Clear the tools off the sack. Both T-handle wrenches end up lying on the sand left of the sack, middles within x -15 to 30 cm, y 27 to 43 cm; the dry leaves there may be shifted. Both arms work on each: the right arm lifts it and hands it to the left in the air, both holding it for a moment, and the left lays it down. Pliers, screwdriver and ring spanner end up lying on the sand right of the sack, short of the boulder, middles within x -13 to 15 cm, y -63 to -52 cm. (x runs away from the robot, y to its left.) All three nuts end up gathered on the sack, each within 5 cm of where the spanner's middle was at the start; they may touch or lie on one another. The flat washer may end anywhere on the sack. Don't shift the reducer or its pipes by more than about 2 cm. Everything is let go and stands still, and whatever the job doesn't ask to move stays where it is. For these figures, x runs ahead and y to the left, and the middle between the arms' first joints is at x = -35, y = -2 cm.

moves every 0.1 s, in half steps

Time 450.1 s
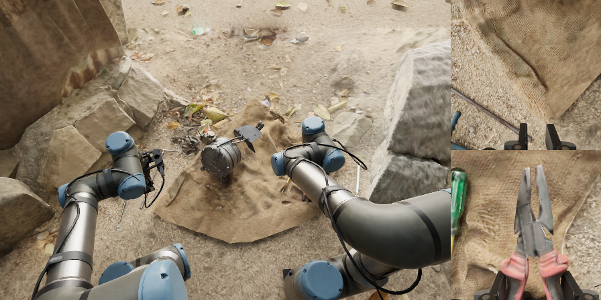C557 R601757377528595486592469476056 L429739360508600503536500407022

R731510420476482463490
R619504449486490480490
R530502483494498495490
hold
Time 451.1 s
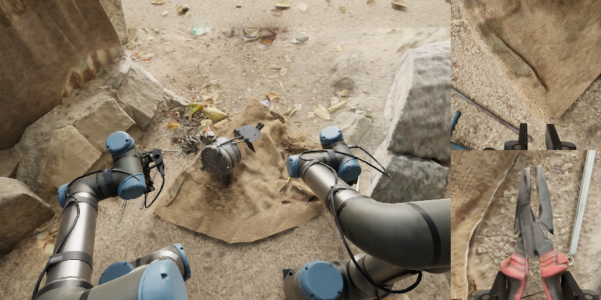C557 R624759368540589480589457485056 L429739360508600503536500407022

R511524493
R511524493
R511524493
R511520493
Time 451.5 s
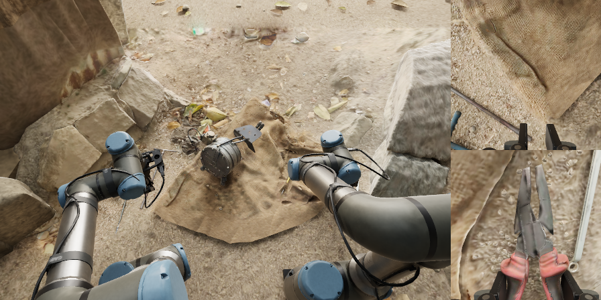C557 R625763367540589480589457485056 L429739360508600503536500407022

R509518495
R507514495
R504512496
R502506496500500500514
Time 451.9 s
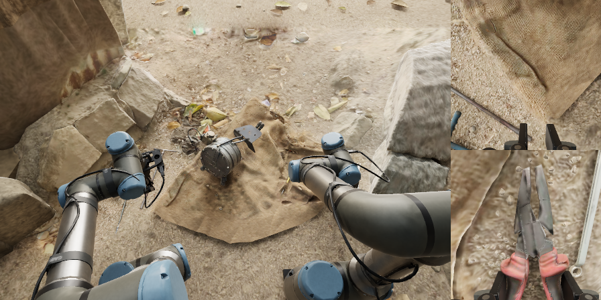C557 R627766367540589480589457485056 L429739360508600503536500407022

R502504498500500500509
R500502496500500500509
hold
hold
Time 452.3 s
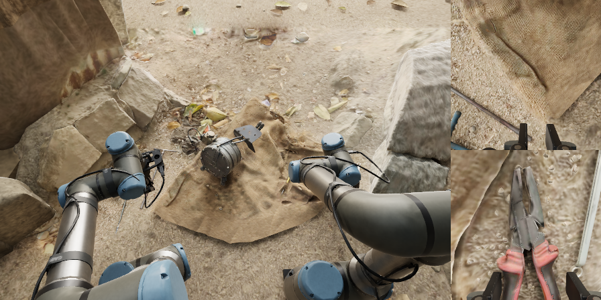C557 R627766367540589480589457484065 L429739360508600503536500407022

hold
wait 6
R493480505
R485462508
R481436512500500500489
